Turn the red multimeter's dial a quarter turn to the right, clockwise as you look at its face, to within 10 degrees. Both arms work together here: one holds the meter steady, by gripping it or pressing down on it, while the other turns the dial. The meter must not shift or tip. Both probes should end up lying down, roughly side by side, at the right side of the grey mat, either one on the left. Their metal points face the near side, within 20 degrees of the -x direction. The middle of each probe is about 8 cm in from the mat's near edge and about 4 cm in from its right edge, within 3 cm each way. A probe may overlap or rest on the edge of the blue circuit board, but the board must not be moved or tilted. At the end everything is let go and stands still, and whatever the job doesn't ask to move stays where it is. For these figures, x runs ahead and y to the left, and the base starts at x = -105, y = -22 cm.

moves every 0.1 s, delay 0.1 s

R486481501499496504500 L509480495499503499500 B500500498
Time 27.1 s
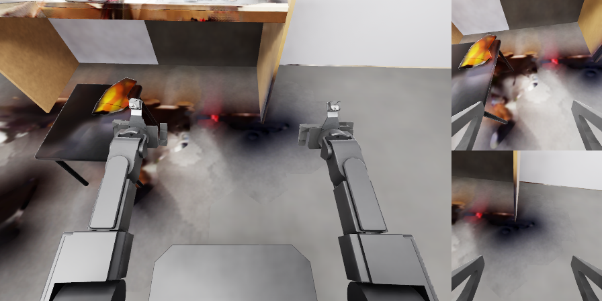C559 R575631353508553585599488498099e580608236 L437630353490554584599514502099e433607236

R470460502499491508500 L517460488498506498500
R464441506504489509500 L521440488501507497500
R463436509505489508500 L519442486501507498500
R463438508504490508500 L518444485501507499500
R462439507503489509500 L518444486500508499500
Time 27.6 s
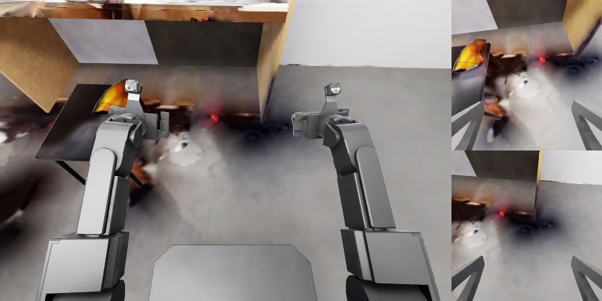C559 R560613353487557581599502514099e579607240 L447610347501560580599509491099e432607237

R459440506503489510500 L520441487501508499500
R458440506503489510500 L519437491502507499500
R458441504503489510500 L522437490502508498500
R460441504503489510500 L521439489502508498500
R459441504503489510500 L522441488502508498500
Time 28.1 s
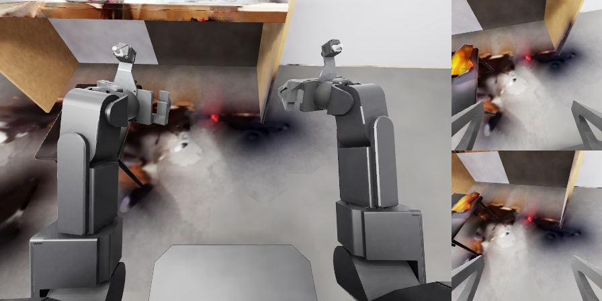C559 R542589354462555575593519533099e575605254 L457585340515565575598503478099e426601247

R460442504503490510500 L522441488502508498500e466475542
R458442503502489511500 L524441488502508498500e411435557
R459443502502489510500e495482540 L517444486502509504500
R468454502503491508500e506482533 L506466490502507507500
R481470500503494502500 L507488495502504503500e475465516
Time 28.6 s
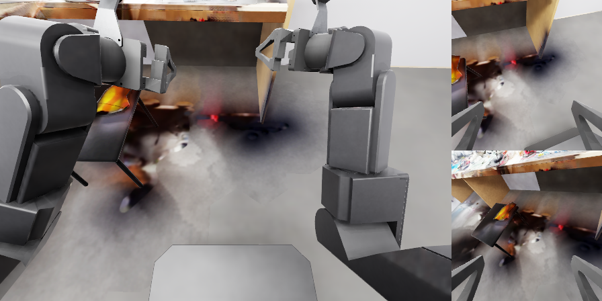C559 R522564356440545566580535548099e570600269 L465558335525562574595500468099e404581267

R493483500501497501500 L505507495e484480504
R492485499501497501500e514490512 L497502497500501504500
R491484500501497502500e517488513 L498497499
R497486500503498499500 L501500498e488482504
R497488500 Le485477506
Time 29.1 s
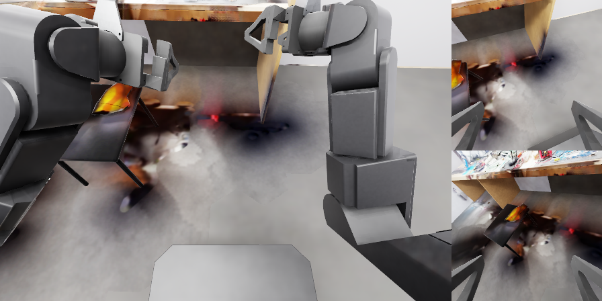C559 R520560356437545563578538551099e574595276 L468560334527563572594497467099e398573271

R494489498501498501500e511491509 L496499499500501503500
R493486499501497501500e514489511
R498487499503498498500 Le490481505
R499490499 Le487476506
R498494498e509495504 L497500499
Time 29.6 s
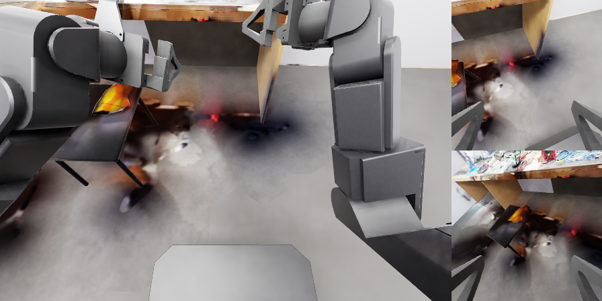C559 R518557356435544562576539552099e577592278 L467560334526564572594500466099e395567272

R498494499e509495504
R501494499 L502502499
R501493499 L501502500
R500494499
R500495499 L498498501
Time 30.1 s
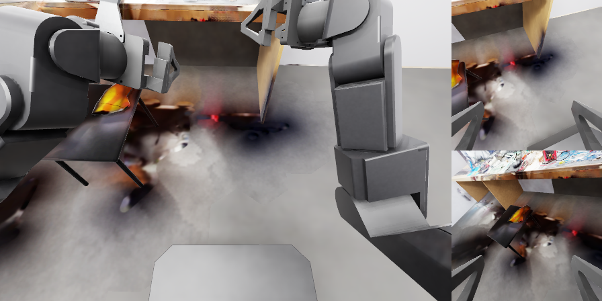C559 R517557356435544562576539553099e578592279 L467560334527564572594499466099e393564273

R500497500
hold
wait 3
B505500501
B510500501
B515500502
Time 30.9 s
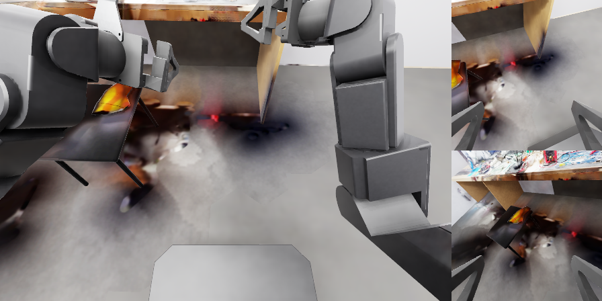C559 R517556356435543562576538553099e579591280 L467560334526564572594500466099e393563274

B519500502
B520501503
B521501503
B521501503
B521501502
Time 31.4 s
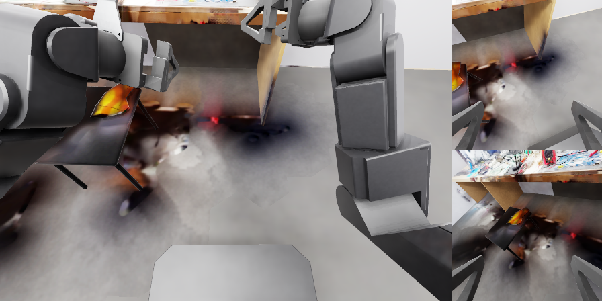C559 R512555353435543562576538553099e573591277 L461559331526564572594500466099e387563270

B521501503
B520501503
B520501503
B520501503
B521501503
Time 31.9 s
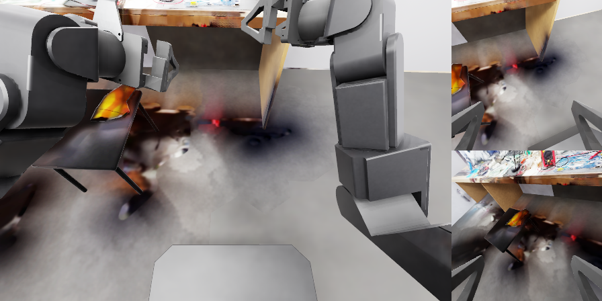C559 R520553350435543563576538552099e581589273 L470557328527564572594500465099e395561268

B521501503
B521501503
B521501503
B521501502
B521501502
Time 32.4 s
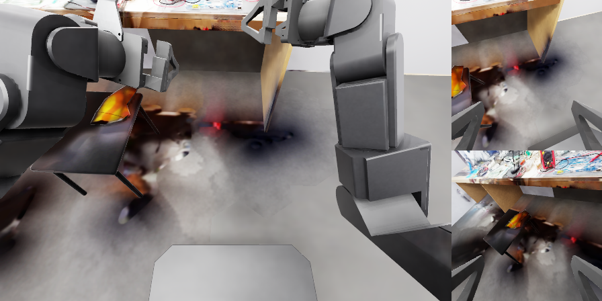C559 R516556354435543563576538552099e576592277 L465560333527564572594500465099e390564273

B520501503
B520501503
B520501503
B521501503
B521501503
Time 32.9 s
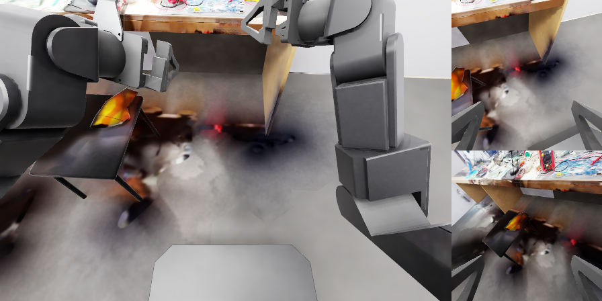C560 R520556352435543562576538553099e582591276 L470560330526564572594500466099e396563269

B521501503
B521502503
B521502503
B521502503
B521501503
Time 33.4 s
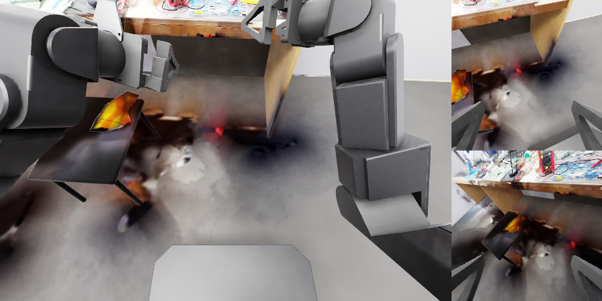C557 R516552356435543562576538553099e577587280 L466556334526564572594500466099e391560273

B520501503
B520501503
B520501503
B521501503
B521501503
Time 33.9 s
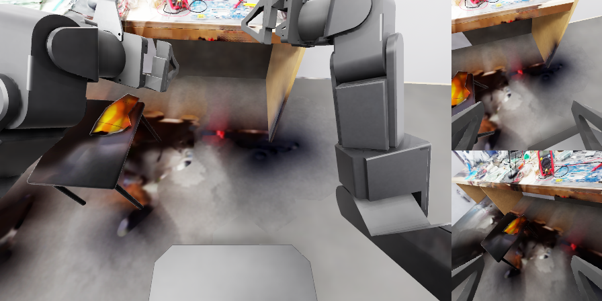C560 R516554355435543563576538553099e577590279 L466558334527564572594500466099e391562274

B521501502
B521501502
B521501503
B521501503
B521501503
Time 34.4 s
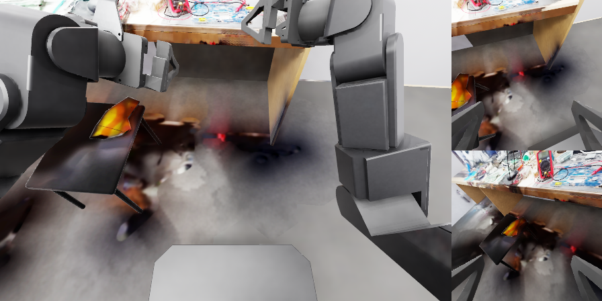C560 R516556353435543563576538552099e577591276 L466559332527564572594500465099e391563271

B520501503
B520501503
B520501503
B521501503
B521501503
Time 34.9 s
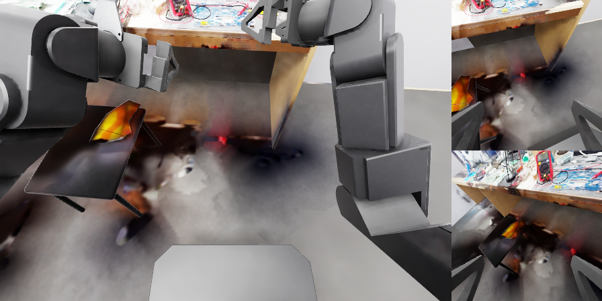C559 R517555356435543562576538553099e578590280 L466559334526564572594500467099e392562273

B521501503
B521501503
B521502503
B521502503
B521501503
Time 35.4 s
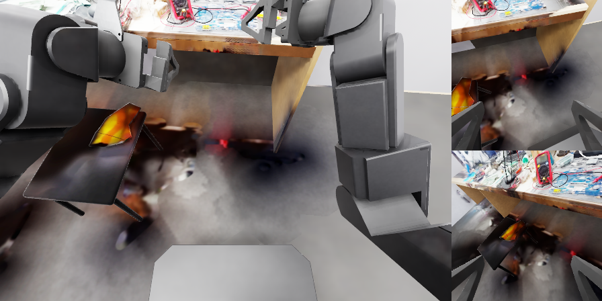C560 R515555354435543563576538553099e576590277 L465558333527564572594500466099e390562272

B521501503
B520501503
B520501503
B520501502
B520501503
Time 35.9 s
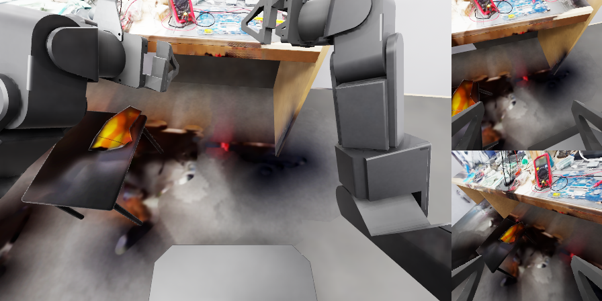C559 R520554354435543563576538552099e581589277 L470558332527564572594500465099e395561272

B521501503
B521501503
B521501503
B521501503
B521501503
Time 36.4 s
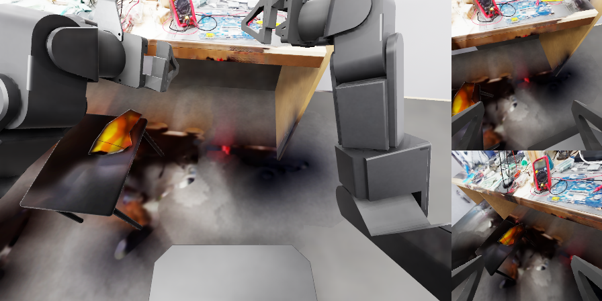C559 R515551355434543562575538554099e577586279 L465554333526564572594500467099e391558271

B521501503
B521501503
B521501503
B521501503
B520501503
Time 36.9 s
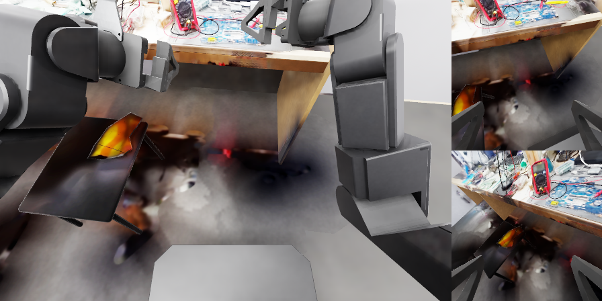C560 R516556355436543563577538552099e576591277 L466559334528564572593500464099e390563275

B520501503
B520501503
B521502503
B521502503
B521501502
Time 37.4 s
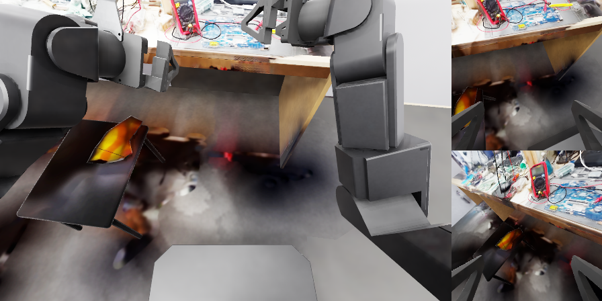C560 R516554353435543563576538553099e577590277 L466558332527564572594500466099e391562271

B521501502
B521501503
B521501503
B521501503
B521501503
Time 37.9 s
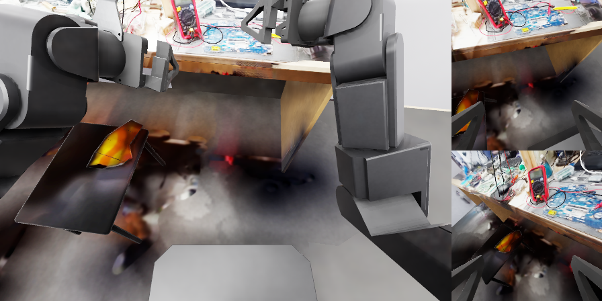C560 R516555353435543562576538553099e577590277 L466558331526564572594500466099e391562270

B520501503
B520501503
B520501503
B520501503
B521501503
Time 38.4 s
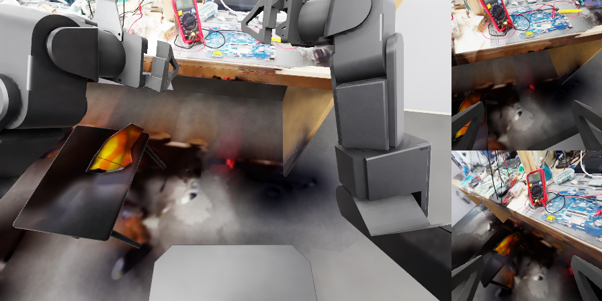C561 R519555353434543562575538554099e581591277 L469559330526564572594500467099e395563269

B521501503
B521501503
B521501503
B521501503
B521501503
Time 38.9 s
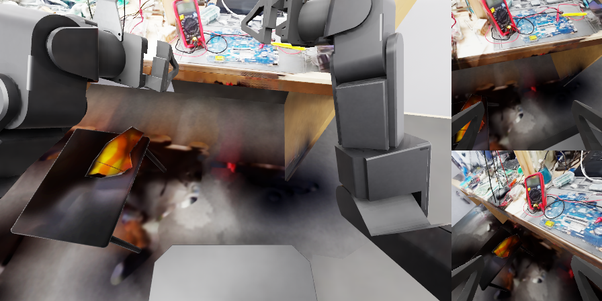C560 R517550353435543563576538552099e578586277 L467554332527564572594500465099e392558272

B521501503
B521501503
B521501503
B521501503
B520501503
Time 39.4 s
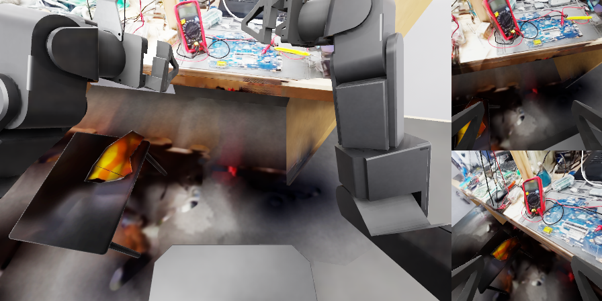C560 R516556353435543562576538553099e578591276 L466560331526564572594500466099e392563270

B520501503
B520501503
B521501503
B521501503
B521501503
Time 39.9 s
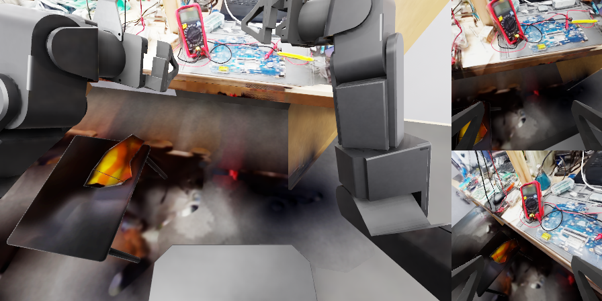C560 R517555355435543562576538553099e578591279 L466559333526564572594500466099e392563272

B521501502
B521501503
B521501503
B521501503
B521501503
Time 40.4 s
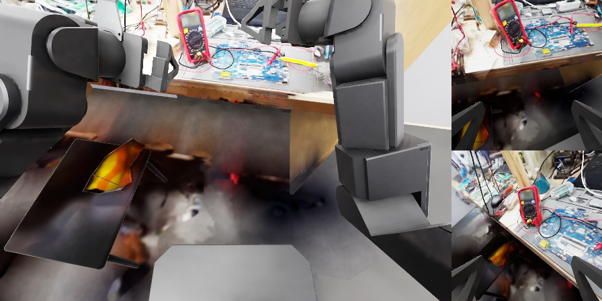C559 R516554354435543563576538553099e577590278 L466558333527564572594500466099e391562272

B520501503
B520501503
B520501503
B521501503
B521501503
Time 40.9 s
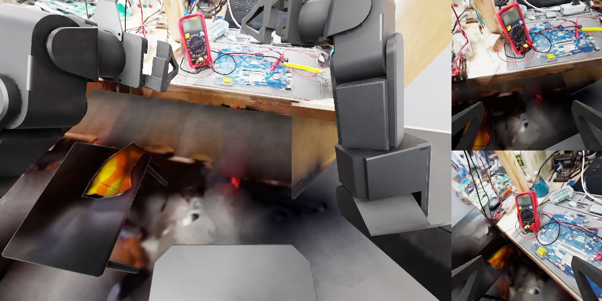C559 R516555354435543562576538553099e577591278 L465559333526564572594500466099e391563272

B521501503
B521501502
B521501502
B521501503
B521501503
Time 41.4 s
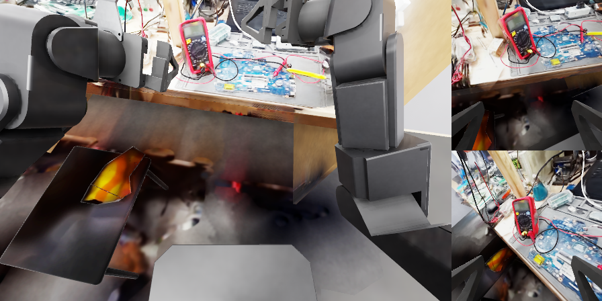C559 R517556355435543562576538553099e578591278 L466559333527564572594500466099e392563272

B521501503
B521501503
B521501503
B520501503
B520501503
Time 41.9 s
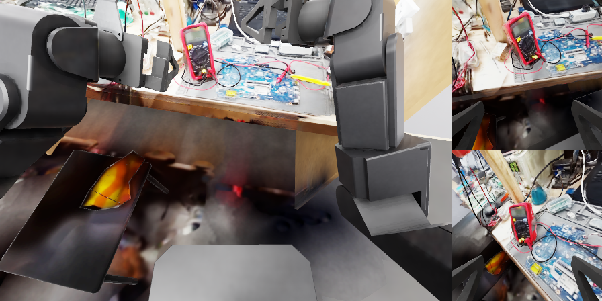C559 R516555356435543562576538553099e577590279 L466559334526564572594500466099e391562273

B520501503
B521501503
B521501503
B521501503
B521501503
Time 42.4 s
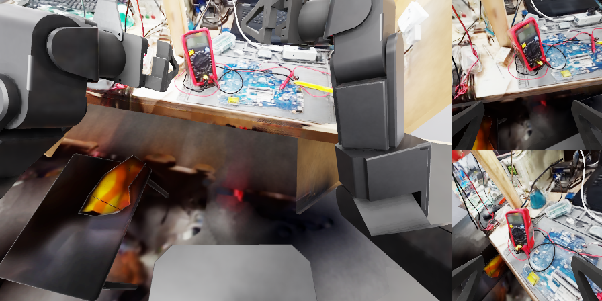C560 R513553357435543563576538552099e574588280 L463557336527564572594500465099e388560276

B516501502
B511501501
B506501500
hold
hold
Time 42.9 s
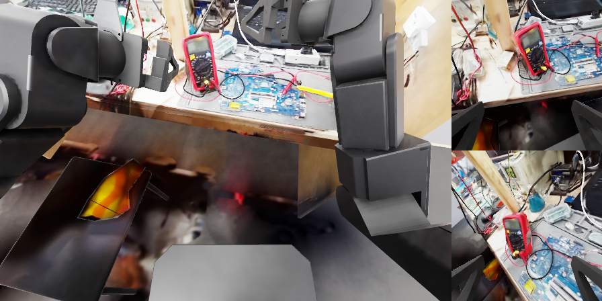C560 R523557354435543563576538552099e583592277 L472561332527564572594500465099e398565273

hold
hold
R491501506495499500483 L507507507502493500488
R482502513489498499483 L514513515504487501488
R474500519488497498474e493475532 L529522515501489499483e537509534
R469500518488496499483e493472533 L526519518502487500489e537505533
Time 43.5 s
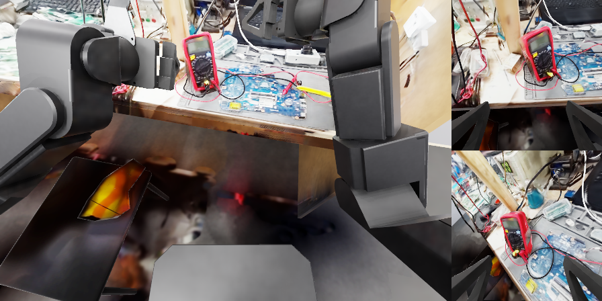C560 R518557357435551557576543549073e581588283 L476565336516560578598499481082e405568278

R473505518488497496474 L520517520503486502483
R476506519487498497483 L524526520502486500489
R479503511492498499491e497478517 L516515512500492501495
R478502510492498499483e499473517 L514525511498492501489
R492503507494499496483 L505513507499493500489e514497504
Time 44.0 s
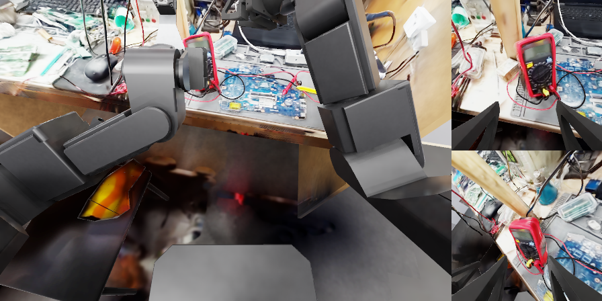C560 R506560363434561543575549544038e578577294 L483571345497554584600501502059e421573287

R501497508499500499492 L508509502497497500494e510492504
R502499501e511486500 L501492500
R494502506493500499500e505477510 L505493510502493501500
R488505515488499495487 L512503516503487500489e561556470
R477499522488498496487 L524533511496483491489
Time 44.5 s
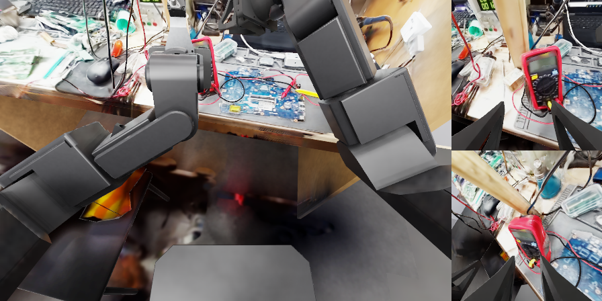C560 R496560367435567537576551541023e570568298 L478572347489553584599500514047e424579283

R471504519487498498486 L517526515500485501482
R471512513488497498494e481471518 L511517517501487501488e547517490
R479512511490498498500e489471515 L512514513501489500495e547518486
R493506509495500496500 L508517503497493497500
R492504507495500499492 L502512500497498500500
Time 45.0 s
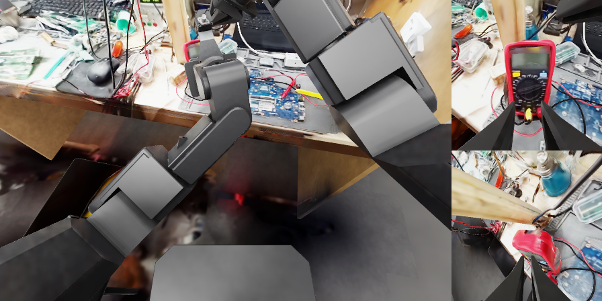C560 R487562374437573524576555535007e564555307 L486580353473551582595499532029e447592277

R486506504495499499492 L495503501e508508489
R484505504495498499500e491480509 L497502500e511509487
R485501502496498500500e495479509 L500505497
R495502506498500497500 L502502498
R495504505497500499500
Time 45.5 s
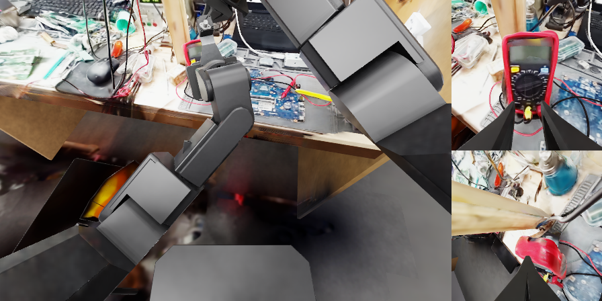C560 R483564376437575518576556532000e561548310 L484581353472551581594500533029e451595274

R492506504496499499500 Le510506490
R487503502496498499500e490483506 Le512507489
R488499500e494485505 L500502498
R496499501 L499498500
R496501499 L498497501
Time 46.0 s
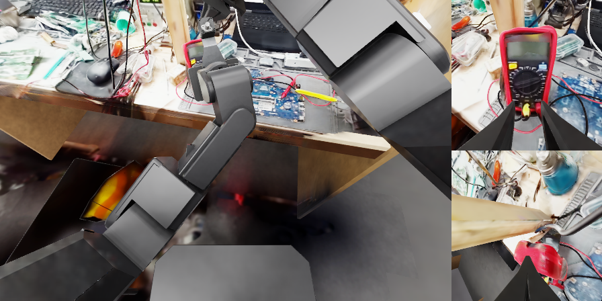C560 R481565378437577514576557530000e560543312 L485582353472552581594499533029e453596272

R496502499 L498498501
R496502499
R496501498
R496500498
R496500498
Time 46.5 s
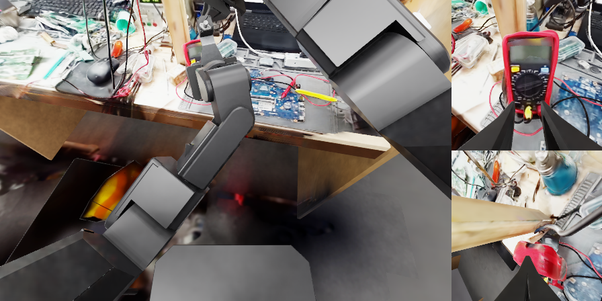C560 R481565378437577514577557530000e559543312 L484582353471551581594500534029e453596272

R497500499
hold
hold
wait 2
R502505498 L499502504
R503511495500501500500 L497505508
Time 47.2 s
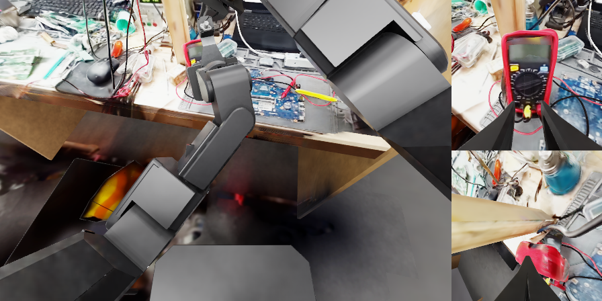C560 R480565377437577514577557530000e559544312 L484581353471550582594500534029e453596271

R504513494 L496508511
R504514492 L495509513
R506507497e511499499 L495506509
R508503500e512495500 L494504509
R512503502 L494502511
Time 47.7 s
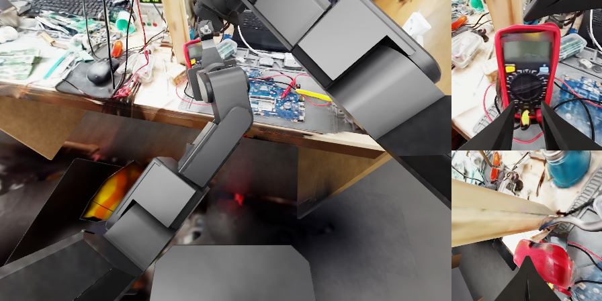C560 R478571374437576513576558530000e559547311 L484585356473551581595499532029e453596271

R512502503 L493503511
R511504501 L493502511
R511503501 L493502511
R510504501 L492501510
R509504500 L493501509e489493510
